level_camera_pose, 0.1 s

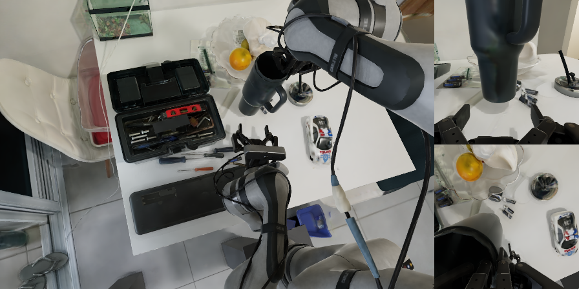R 284 594 404, 1 100 0, 98 -1 -19, 7. L 247 805 334, 1 23 97, 100 0 -2, 89. Camera 872, 14 94 30, 99 -15 0
R571649351501600500598499481007 L562701333501523597600500498089

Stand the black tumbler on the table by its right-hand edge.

R581640353501600499600499497000
